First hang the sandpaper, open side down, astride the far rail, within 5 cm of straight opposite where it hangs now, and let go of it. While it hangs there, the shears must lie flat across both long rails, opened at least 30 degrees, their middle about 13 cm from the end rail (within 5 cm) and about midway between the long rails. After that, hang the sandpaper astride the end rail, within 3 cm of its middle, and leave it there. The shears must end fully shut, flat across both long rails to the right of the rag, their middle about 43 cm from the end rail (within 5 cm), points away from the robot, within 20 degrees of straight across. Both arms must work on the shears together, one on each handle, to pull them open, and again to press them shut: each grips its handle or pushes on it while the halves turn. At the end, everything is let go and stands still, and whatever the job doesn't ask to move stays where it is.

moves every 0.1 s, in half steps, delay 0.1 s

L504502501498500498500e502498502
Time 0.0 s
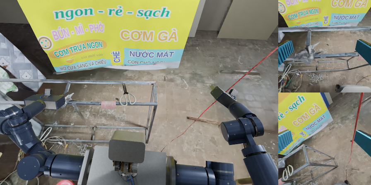C559 R604678361507560580582542462092e599629230 L393706376508564576600495494092e332694328

R502494500 L518512503491500494500e509496509
R504494501 L534520505483496489500e517488519
R502496500 L549528508478494484500e526482528
L562536508471490481500e533480534
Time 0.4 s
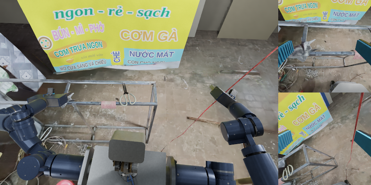C559 R604678361506560580582542462092e599629230 L399709378511571569599486499092e335692332

L572542505465484478500e542476539
L580546505461480478500e548474542
L585552503459474479500e556474543
L587556502456468481500e562472544
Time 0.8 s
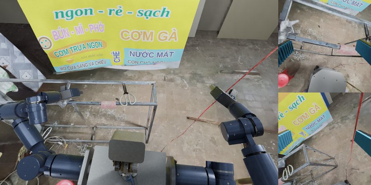C559 R604678361506560580582542462092e599629230 L416719380514586549593471524092e345686340

L587560500456462483500e568472541
L583560499459454487500e575474540
L579562500461450490500e579474537
L577562502465448492500e580476531
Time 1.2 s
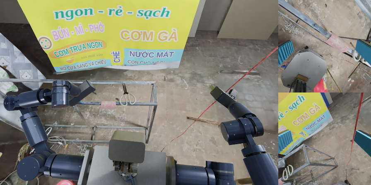C559 R604678361506560580582542462092e599629230 L431730381512595527576473559092e359680348

L570560505470446497500e583478527
L564558508476446500500e582480521
L555554509482446501500e578484517
L549548512488450502500e571488511
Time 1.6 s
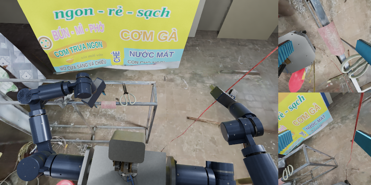C559 R604678361506560580582542462092e599629230 L446744384506599511536488592092e377675353

L542542515489456502500e565492508
L534536514493460503500e558494505
L527530510495468503500e546496503
L519522507498478502500e532498501
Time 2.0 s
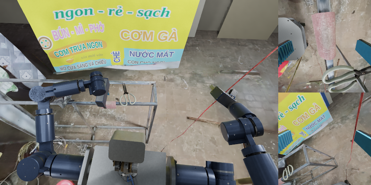C559 R604678361506560580582542462092e599629230 L453752388501600507505493600092e389673354

L512512502500488500500e516500501
L507506497e506502501
L505504497
L503502496
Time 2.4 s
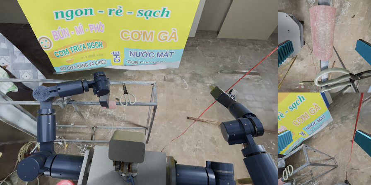C559 R604678361506560580582542462092e599629230 L454753389500600508499492600092e392673355

L503502494
L503504494
L503504494
L503502496
hold
L511502498
L520506499498502502500
L512516500498502502486
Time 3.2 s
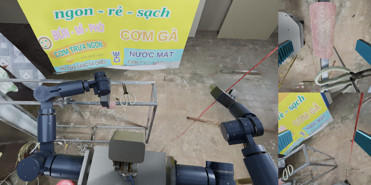C559 R604678361506560580582542462092e599629230 L457753389500600507500493600092e394673354

L504526499498500500486e509490495
L502528500e509484493
L500526502
L500526502
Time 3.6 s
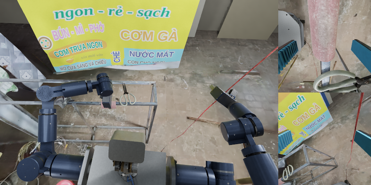C559 R604678361506560580582542462092e599629230 L457758389500600506500494600079e396672354

L502526502
L502522500e513486494
L500522500500500500495e513480492
L500522502
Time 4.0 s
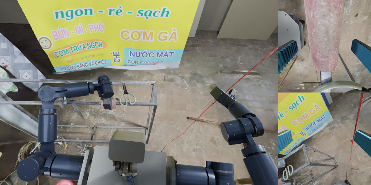C559 R604678361506560580582542462092e599629230 L458764389501600507500493600076e397672354

L500514500500500500463
L500504500500500500463
L500500500500500500482
hold
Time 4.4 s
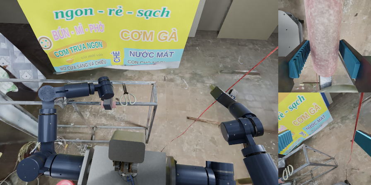C559 R604678361506560580582542462092e599629230 L458766389501600506500494600042e398671354

hold
hold
hold
L499472504
L501444506
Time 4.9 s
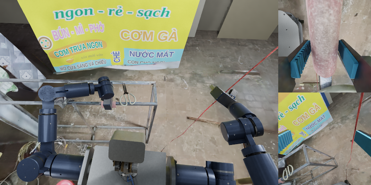C559 R604678361506560580582542462092e599629230 L457764389500600506500494600040e398670353

L499438516504500501500e512454478
L498442524510500502500e514450474
L498450540518500499500
L494460550524500500500
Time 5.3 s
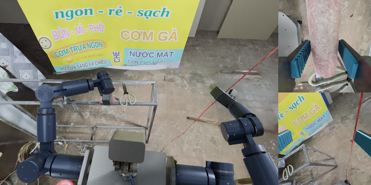C559 R604678361506560580582542462092e599629230 L458753393500599511501489599040e400663350

L495478530514500500500e501474484
L499494508e504484490
hold
hold
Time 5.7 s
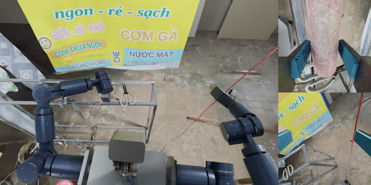C559 R604678361506560580582542462092e599629230 L457749399500598520500480598040e400660348

hold
L501500516502500498500e504504503
L505504556507500497500e514520512
L504508600511500498500e527540521
L495512623512500498500e534552526
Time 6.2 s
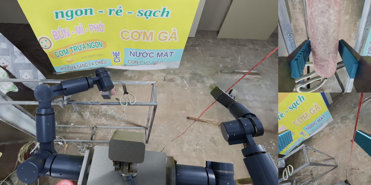C559 R604678361506560580582542462092e599629230 L457749408502597523500476597040e401662349

L483514621514500500500e533554523
L478514600514500502500e527548519
L484510560508500501500e518532511
L493504521e510512504
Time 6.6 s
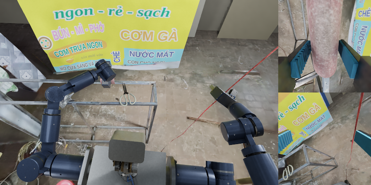C559 R604678361506560580582542462092e599629230 L454751431502594533501467594040e407671353

hold
hold
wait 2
L502512502
L501524506
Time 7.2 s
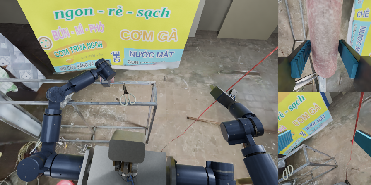C559 R604678361506560580582542462092e599629230 L453752433502594534501466594040e408673354

L499528506
L499526506
L499526506
L499528506
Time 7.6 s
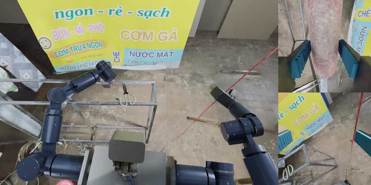C559 R604678361506560580582542462092e599629230 L453758434502594533501467594040e409676355

L501528506
L501522504
L499522504
L499526506
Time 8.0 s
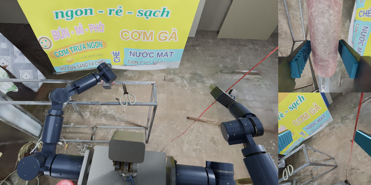C559 R604678361506560580582542462092e599629230 L453763435502594533501467594040e410679356

L499520504
L500508502500500500536
L500500502500500500536
L500500500500500500518
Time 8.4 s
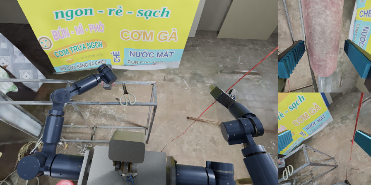C559 R604678361506560580582542462092e599629230 L453766436502594533501466594067e410681356

hold
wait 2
L500474490
L499446482
L502440474502506500492
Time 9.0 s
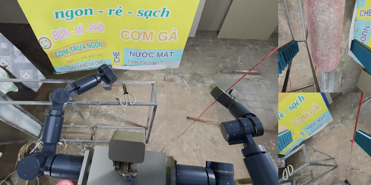C559 R604678361506560580582542462092e599629230 L454761434501594533502467594076e408677355

L505444468504512501492
L507454467506518501482
L512464463508522499484
L514466462508524499480
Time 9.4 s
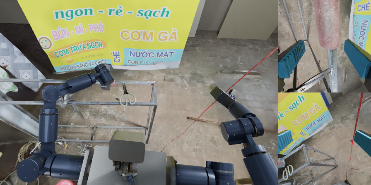C559 R604678361506560580582542462092e599629230 L455752427505593536513464592056e402668353

L512466461508526501483
L509474471506520501488
L507480481504514499491
L504490488502506498500
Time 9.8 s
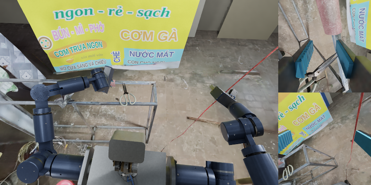C559 R604678361506560580582542462092e599629230 L458746419511591539528460587032e395662350

hold
hold
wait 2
L500502500500504500500e498502502
L501506496502514502500e489504502
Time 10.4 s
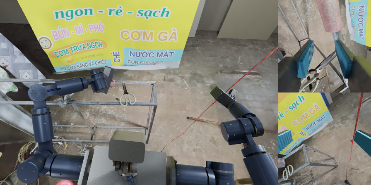C559 R604678361506560580582542462092e599629230 L459745418512591539530459586031e392661349

L502512490504526503500e477506502
L504516485504538503500e465510503
L508518477506546503500e457514503
L511520469508550501500e449516502
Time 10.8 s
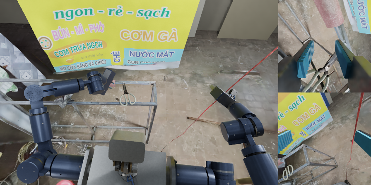C559 R604678361506560580582542462092e599629230 L460748416519590538549458576031e387663349

L512518465510556500500e445518501
L515514458514560500500e441520499
L518508452516558499500e444522497
L518504448517556497500e444522493
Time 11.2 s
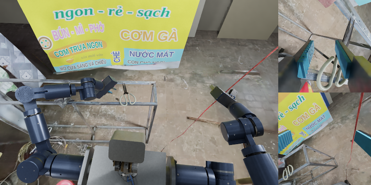C559 R604678361506560580582542462092e599629230 L464751405536587534579452538031e375667349

L518500450517552495500e449522492
L518498452517546495500e455520491
L515496458515536494500e465516492
L511494467511526496500e473512494
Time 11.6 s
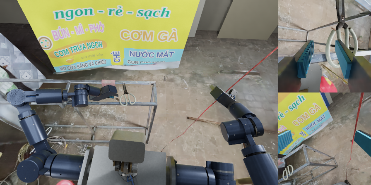C559 R604678361506560580582542462092e599629230 L467751396549582530585447505031e366671348

L505496481507516497500e485508496
L501498492502506498500e492504499
hold
hold
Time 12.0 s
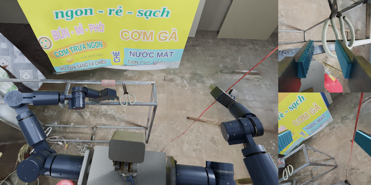C559 R604678361506560580582542462092e599629230 L469750392554580528584446495031e363672347

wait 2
L506510503
L511520506
L515524504500498500500
L515524504
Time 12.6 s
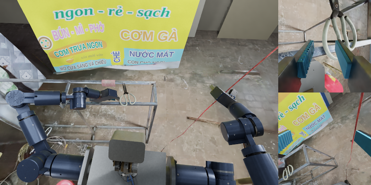C559 R604678361506560580582542462092e599629230 L470753393554580528584445495031e364673348

L514524504502498500500
L514522504
L515522504
L515522504
